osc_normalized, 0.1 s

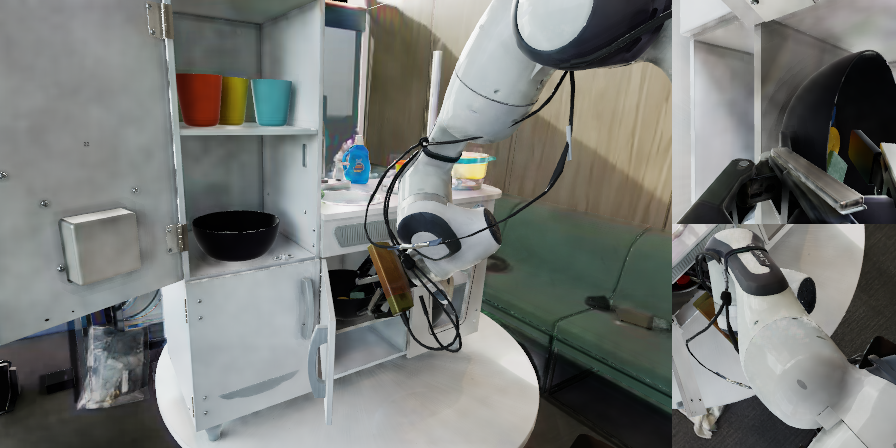R 632 -110 237, 72 15 -67, 69 -14 71, 49. Camera 50 485 642, 72 -64 -27, -66 -75 3

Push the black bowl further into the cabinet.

[0.018, -0.006, 0.004, -0.014, -0.046, 0.008, -0.29]
